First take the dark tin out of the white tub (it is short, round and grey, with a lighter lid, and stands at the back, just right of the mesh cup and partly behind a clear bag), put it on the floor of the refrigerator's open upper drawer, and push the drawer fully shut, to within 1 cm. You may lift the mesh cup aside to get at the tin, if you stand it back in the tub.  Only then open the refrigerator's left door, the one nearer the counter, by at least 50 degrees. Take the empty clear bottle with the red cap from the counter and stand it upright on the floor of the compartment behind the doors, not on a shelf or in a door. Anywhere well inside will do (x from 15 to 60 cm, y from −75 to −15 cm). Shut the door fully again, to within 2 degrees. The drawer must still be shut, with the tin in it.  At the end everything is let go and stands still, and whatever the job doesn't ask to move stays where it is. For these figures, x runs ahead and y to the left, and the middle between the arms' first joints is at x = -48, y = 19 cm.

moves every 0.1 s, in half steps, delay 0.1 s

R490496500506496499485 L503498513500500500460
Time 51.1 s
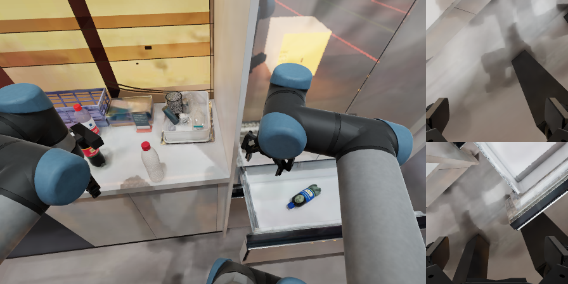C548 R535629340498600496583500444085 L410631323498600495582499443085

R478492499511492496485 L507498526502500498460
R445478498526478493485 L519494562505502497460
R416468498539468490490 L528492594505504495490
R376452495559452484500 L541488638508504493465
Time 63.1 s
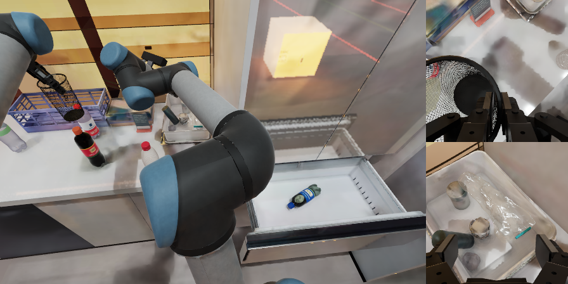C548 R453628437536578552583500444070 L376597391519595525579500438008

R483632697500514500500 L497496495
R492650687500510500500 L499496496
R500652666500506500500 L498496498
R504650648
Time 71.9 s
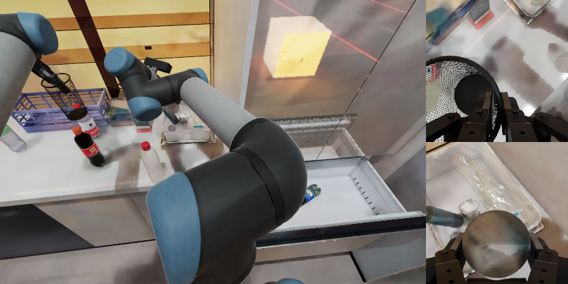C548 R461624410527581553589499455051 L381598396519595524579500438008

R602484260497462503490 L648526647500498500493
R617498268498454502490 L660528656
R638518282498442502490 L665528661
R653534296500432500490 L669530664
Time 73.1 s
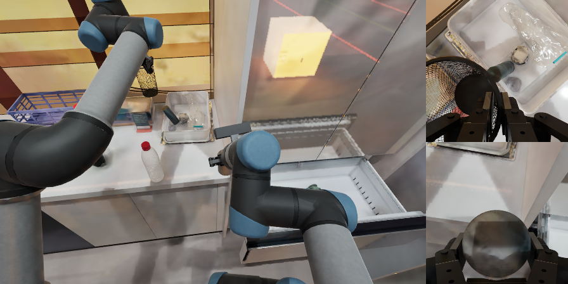C548 R512637350481583553594500534051 L438615451519595524578500437008

R613586488507430506490 L621650600500514500493
R615588497507428506490 L601654582500512500493
R624600505507424506490 L573658561500510500493
R631610508507418506490 L552658544500508500493
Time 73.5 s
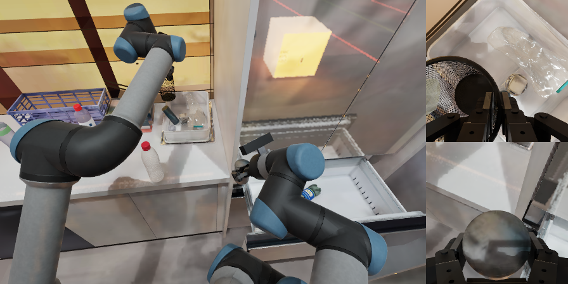C548 R526647349465582546580500560051 L451632463521595523574500433008

R644632517507408508490 L534658530
R656652524507400508490 L524660520
R658672535505394507490 L515642514
R656690545505392507490 L510624508
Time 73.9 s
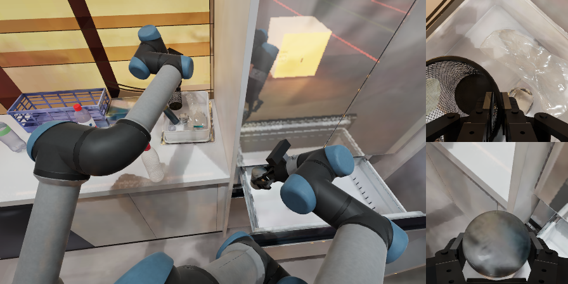C548 R543663352449580531553500585051 L455651466521595522573500432008

R648702553503394505490 L507600504
R639710559503396505490 L505582503
R619722557502410502490 L504564501
R601730553502420502490 L504550501
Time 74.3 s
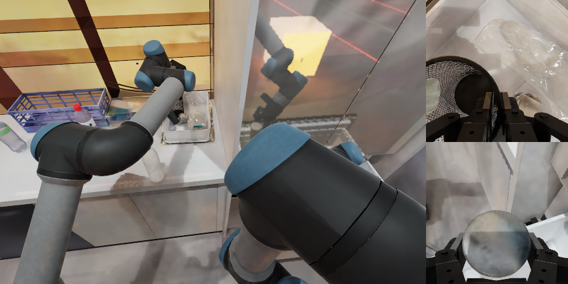C548 R561686358439579507512500599051 L456662467521595522573500432008

R569728540502444502490 L504536501
R543720528500462502490 L504524501
R521682517500478500490 L502514500
R506644510500488500490 L502510498
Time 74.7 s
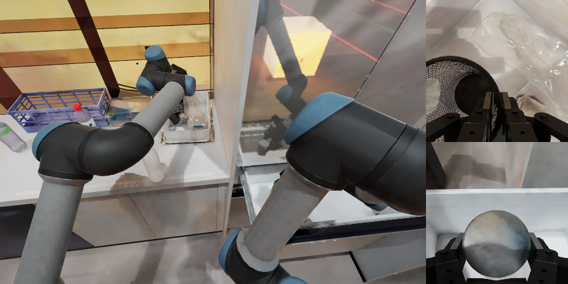C548 R570713363438578494489500599051 L456666467521595522573500432008

R499594504 L502506498
R498556502 L502504498
R496528501
R496514499
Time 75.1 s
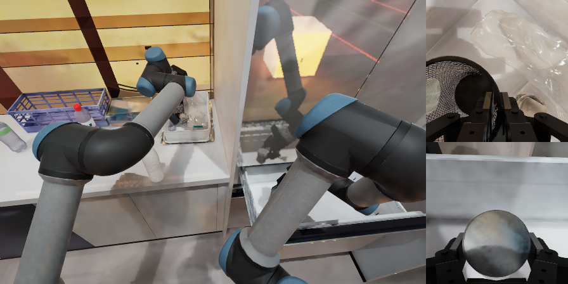C548 R570724364439579492487500599051 L456666467521595522573500431008

R496506499
R496502499
hold
hold
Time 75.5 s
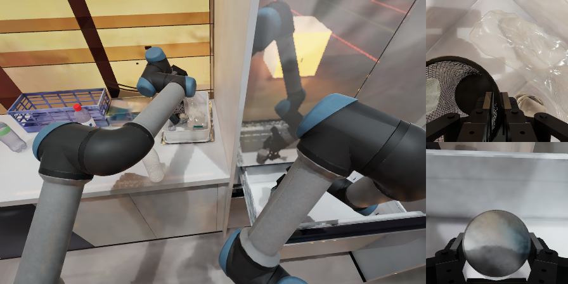C548 R570725364439579492487500599051 L456667467521595522573500431008

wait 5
R500510500
R500522502
R500554502
R499582504
R499600504
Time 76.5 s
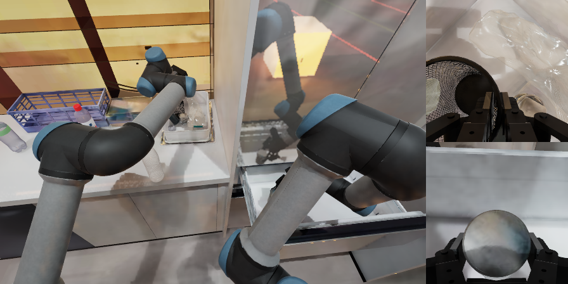C548 R570728364439578492487500599051 L456667467521595522573500431008

R501608506
R501596506
R501582504
R501566504
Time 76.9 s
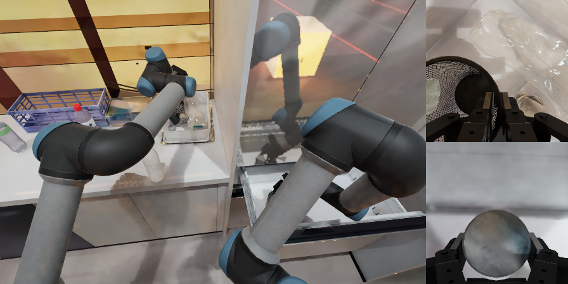C548 R570740364439578492486500599051 L456666467521595522573500431008

R501554504
R501542504
R501536504
R502524502
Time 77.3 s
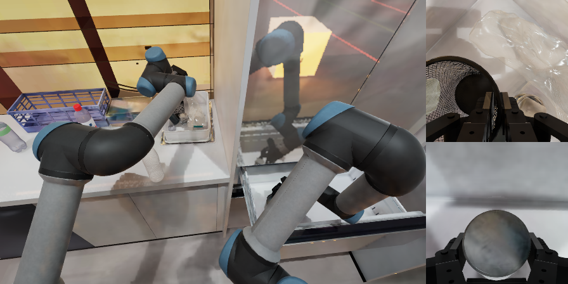C548 R569746364439578492486500599051 L456666467521595522573500431008

R502516502
R502510502
R502506502
R502504502
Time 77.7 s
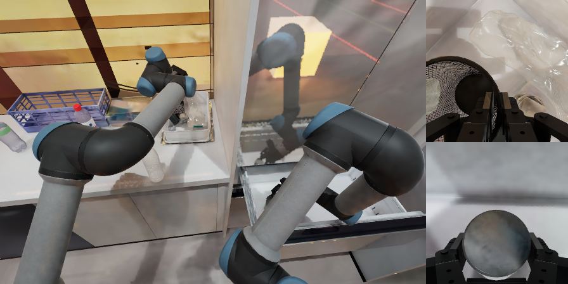C548 R569748364439578492486500599051 L456666467521595522573500431008

R502502502
hold
hold
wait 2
R500500500500500500524 L500500502500498500528
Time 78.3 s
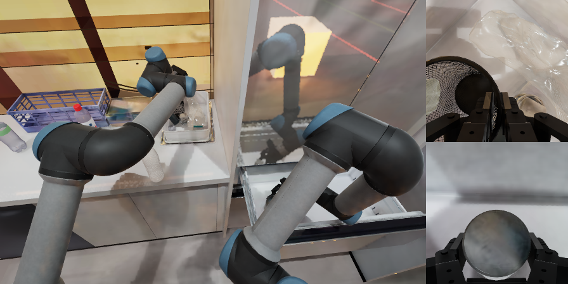C548 R570748364439579492487500599051 L456666467521595522573500431008

R500500500500500500524 L500500502500498500528
R500500500500500500524 L500500500500500500528
R500500500500500500524 L500502500500500500528
R500500500500500500520 L500502500500500500522
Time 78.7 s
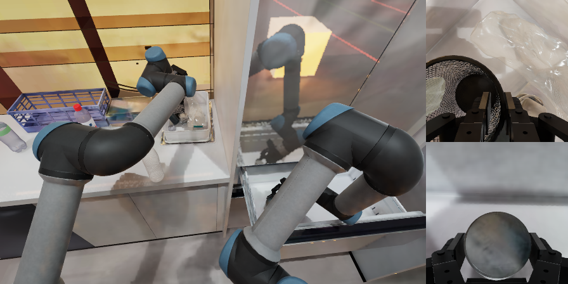C548 R570748364439579492487499599071 L456666467521595522573500432028

L500502500500500500507
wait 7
R504488499 L497488495
R508474500 L495476493
R517448498 L488450487
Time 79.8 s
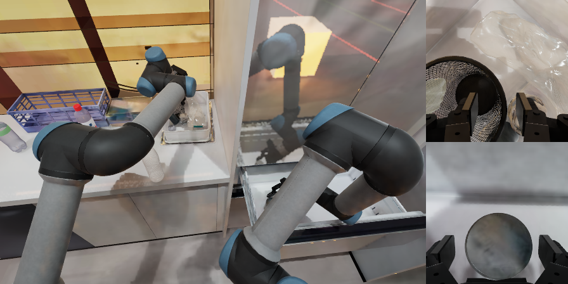C548 R570748364438578492487500599075 L456666467521595522573500432036

R523424497500502500500 L483424482
R530398494500510500500 L474394470
R533380489500518500500 L468372460
R539350480500538502500 L459342444
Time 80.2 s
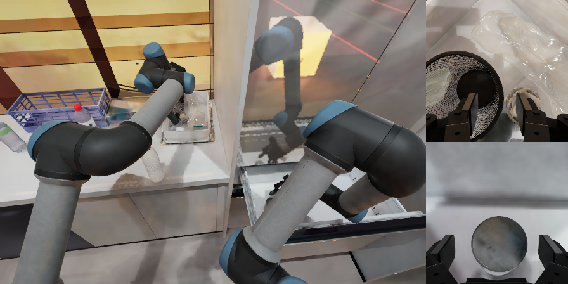C548 R572739364438578493489500599075 L454659464521595522573500432036

R543326473500554502500 L452320430
R549306462501570506500 L441310413
R552294450503580507500 L432304401503500497500
R559304419507586514460 L416316381505500495500
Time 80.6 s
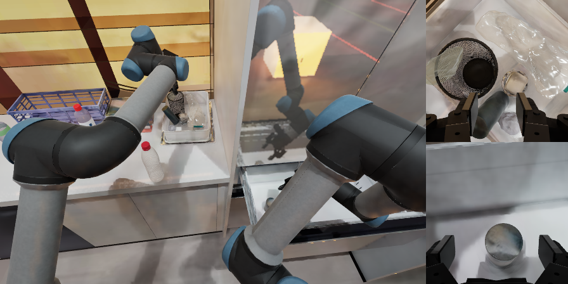C548 R578718361437578508512500599075 L449639456521595522573500432036

R565318391510590519460 L404330368508500493500
R569358355517588526460 L389356351510500492500
R568392329522584529490 L377380340510500490500
R569428308528580533460 L369402332512500490500
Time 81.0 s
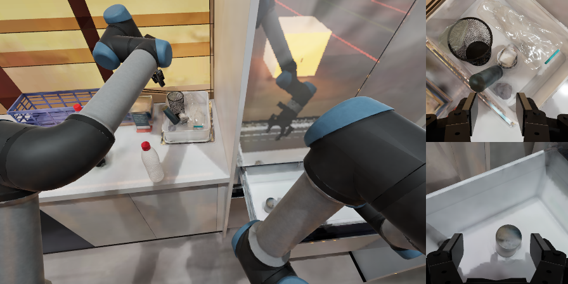C548 R586697347439571534547498588046 L437620441523594524573500432036

R567454296529574535460 L364418327513500488500
R566472291533572536465 L360428324515500489500
R569484290535568536465 L359432322515500487500
R578510312539562537478 L362438318516500485500
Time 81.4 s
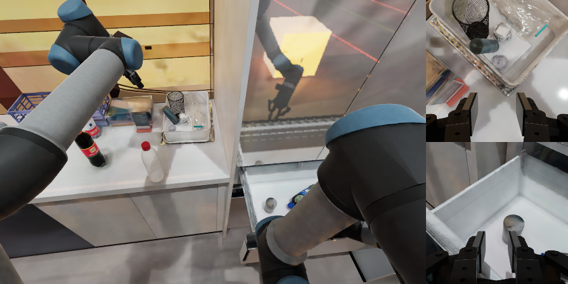C548 R596692322444557560572497570007 L421612420528592529573499432036

R585536336541554538493 L364440317518500485500
R598578388543540536500 L369448312520500482500
R611616432544526534500 L377454307523500480500
R609634471541516527500 L386464301528500475500
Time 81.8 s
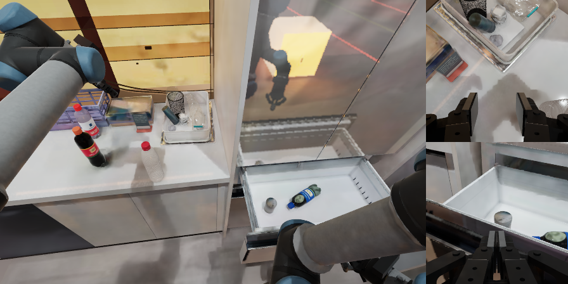C548 R607698305451537579585499553001 L405606399534587535573499431036

R605642498538508525499 L393472296531502472500
R584622510531504519499 L403482290535502469500
R564598514524500513499 L411488288538504465500
R540564513514500509499 L416494285541504464500
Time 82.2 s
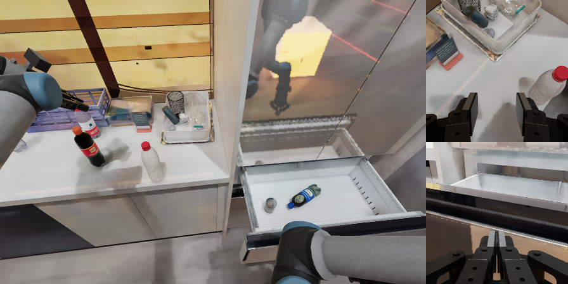C548 R619713304451520585587500550001 L392603375544578545572499431036

R523538509509500506499 L420496286541504462500
R511520506 L429498300540502466500
R503508503 L436498316538502467500
R500504502 L450496354530500474500
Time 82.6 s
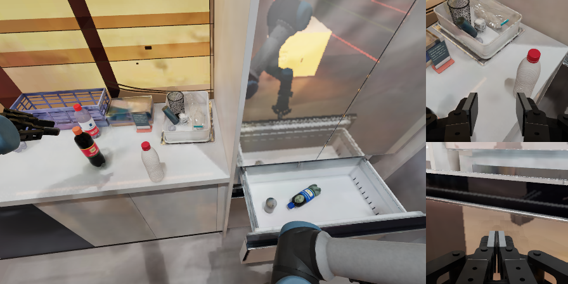C548 R622718305451516586587500550001 L382604350556562555571499429036

L463496388523500480500
L475494427515500487500
L487494456510500492500
L493494476505500497500
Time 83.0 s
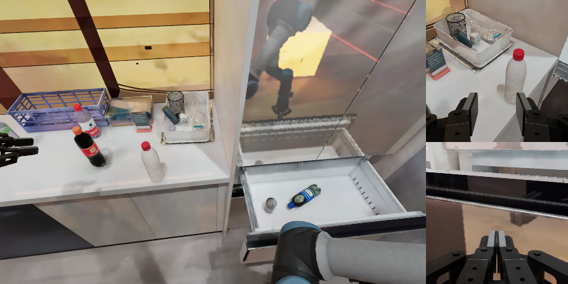C548 R622718305451515586587500550001 L378604338561553560570499429036

L497494487
L500496492
L499496496
L501496496
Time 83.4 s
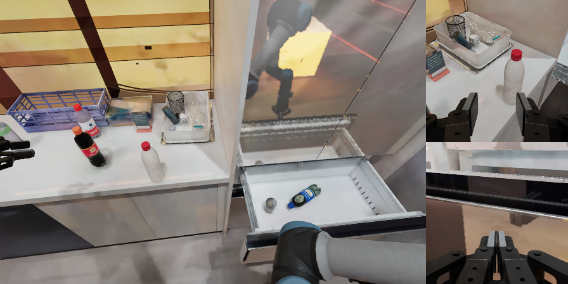C548 R622718305451515586587500550001 L378604336561552560570499429036

L500496498
hold
hold
hold
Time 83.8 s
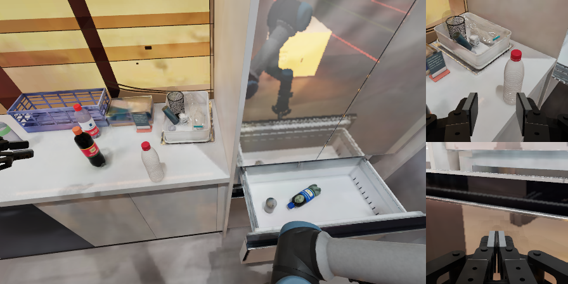C548 R622718305451515586587500550001 L378603336561552560571500429036

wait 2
R501500506
R501498515
R501498525
R499498533
R499500543
R498500549
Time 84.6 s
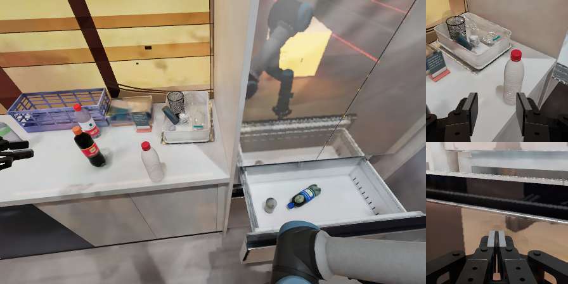C548 R621718308451515586587500550001 L378603336561552560571500429036

R496500563
R494500572
R494500595
R491498615
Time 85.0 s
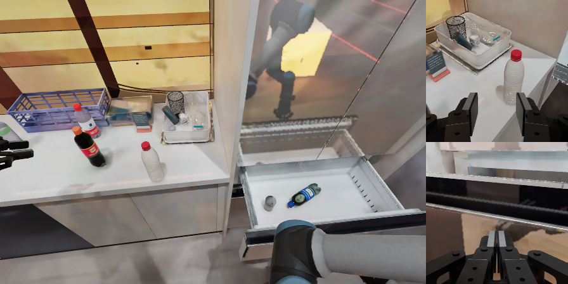C548 R621718316451515586587500550001 L378603336561552560571500429036

R488498637
R487498655
R484498668
R482500676
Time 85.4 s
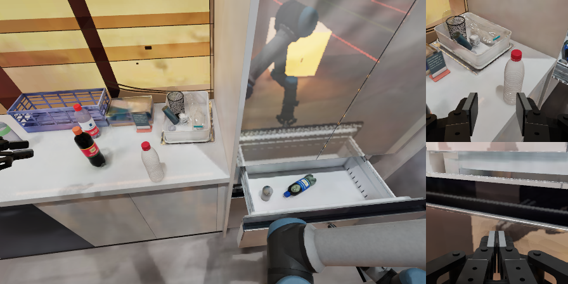C548 R619718332451515586587500550001 L378603336561552560571500429036

R481500680
R481500682
R481500682504494501499
R479500680507488504499
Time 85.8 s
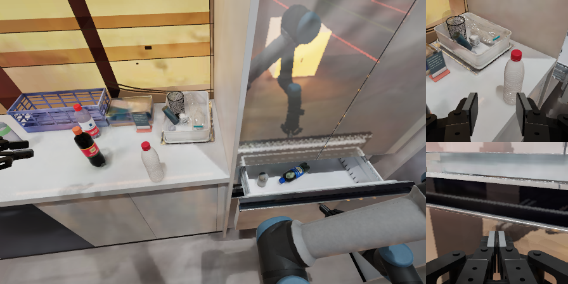C548 R617718353451516585587500550001 L378603336561552560571500429036

R480498666510480508499
R481500653514472511499
R481500641515468514499
R481500631517466514499
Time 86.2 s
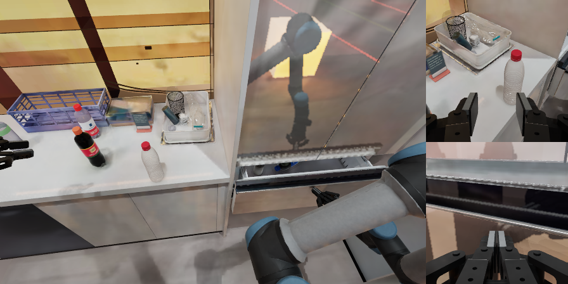C548 R615718373443510581582500558001 L378603336561552560571500429036

R484500617517468514499
R485500607515470514499
R487500587514474511499
R488500571510478508499
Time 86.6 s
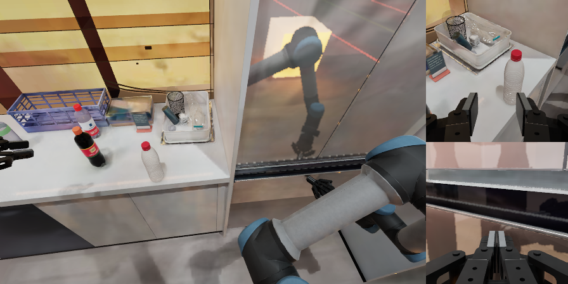C548 R613717387432501573573500568001 L378603336561552560571500429036

R490502553508484508499
R493502541505490505499
R496502530503494503499
R497504524
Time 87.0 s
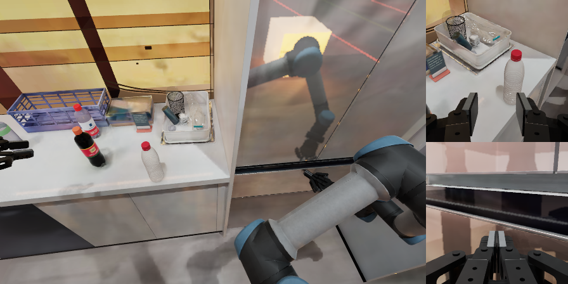C548 R612717393428497569569500573001 L378603336561552560571500429036

R496504518
R497504514
R498504510
R498504508
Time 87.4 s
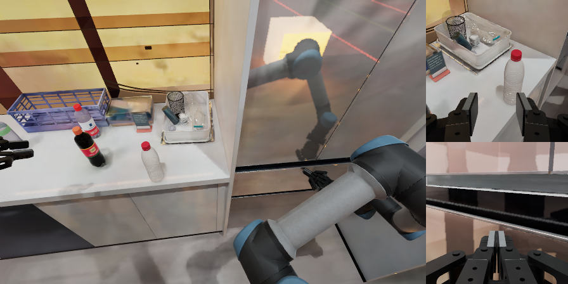C548 R612717395427497568568499573001 L378603336561552560571500429036

R499504504
R499504504
R500504502
R500504502
R500504502
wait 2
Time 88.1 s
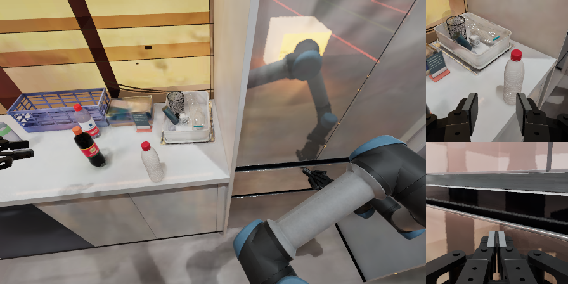C548 R612717396427497568568499573001 L378603336561552560571500429036

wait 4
R505490489
R511482478
R522456476
R534430477
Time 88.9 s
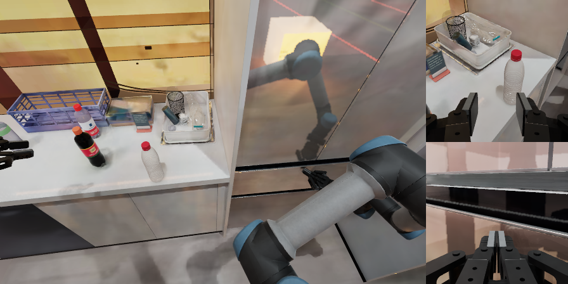C548 R612717395427496568568500573001 L378603336561552560570500429036

R533422499
R529424519
R520440531
R512458539
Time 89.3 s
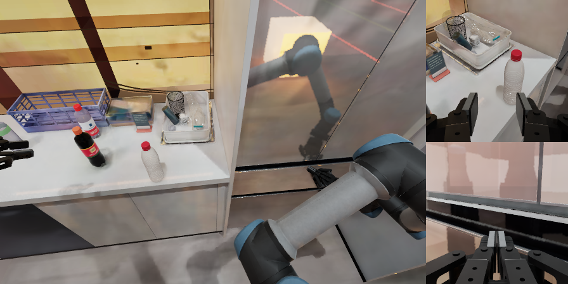C548 R616709395427496568568500573001 L378603336561552560571500429036

R506470536
R504478529
R502482521
R501482513
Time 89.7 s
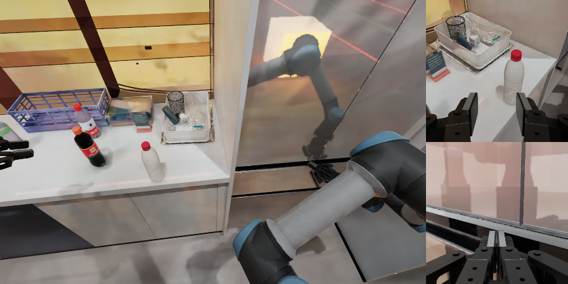C548 R616706399427496568568500573001 L378603336561552560571500429036

R503484507
R503484505
R503484503
R503484503
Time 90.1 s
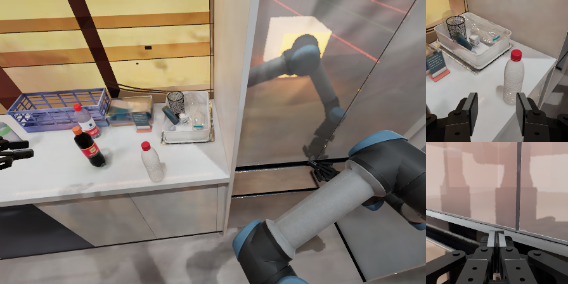C548 R616705399427496568568500573001 L378603336561552560570500429036

R502486500
R502488500
R502490500
R502492500
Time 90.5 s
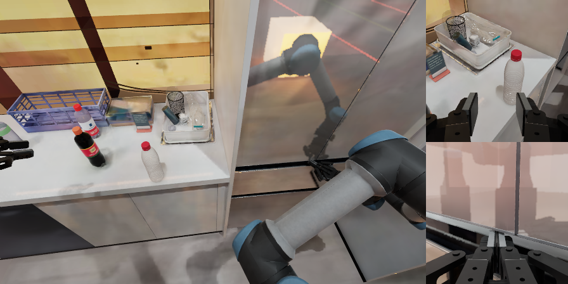C548 R616705400427496568568500573001 L378603336561552560570500429036

R502492500
R502492500
R502494500
hold
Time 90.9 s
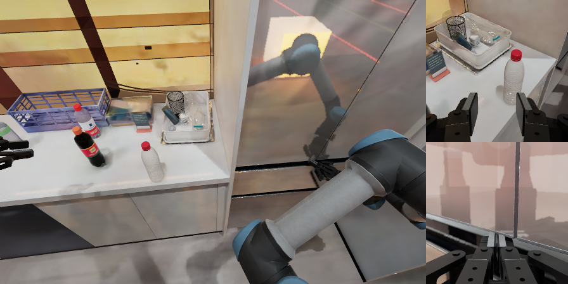C548 R616704400427497568568500573001 L378603336561552560570500429036

hold
R501498496
R502496492
R502498480
R503498470
R502498453
R503498439
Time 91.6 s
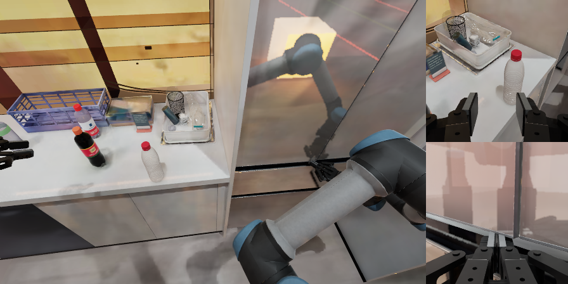C548 R617704397427497569569499573001 L378603336561552560570500429036

R501498429
R499498422
R498498418
R496498415
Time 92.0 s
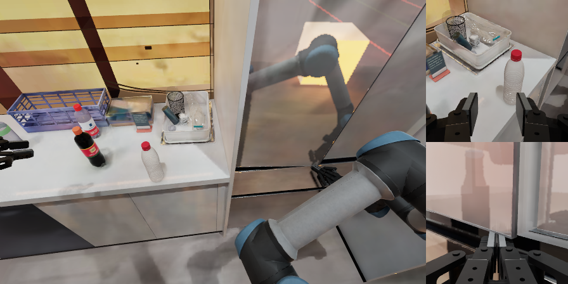C548 R617704389427497569569499573001 L378603336561552560570500429036

R492498414
R490498414
R488500415
R486500415
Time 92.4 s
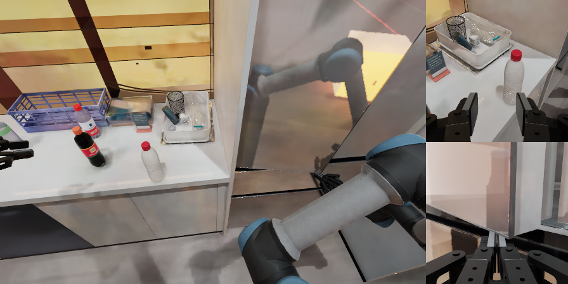C548 R616704379428497569569499572001 L378603336561552560570500429036

R482500416
R480500416
R477500417
R477500417
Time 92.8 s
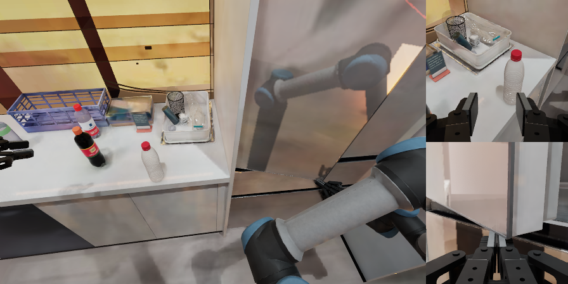C548 R615704370427497569569499573001 L378603336561552560570500429036

R475500419
R473500418
R471500420
R469500419
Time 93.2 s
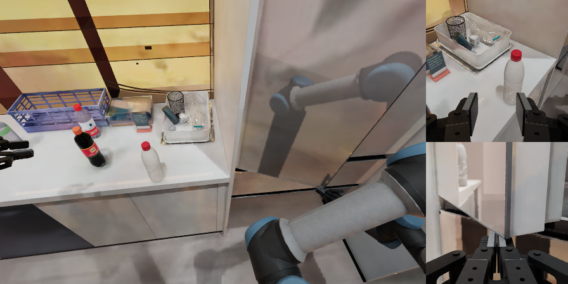C548 R612704360427497569569499573001 L378603336561552560570500429036

R466500421
R464500420
R462500422
R459500424
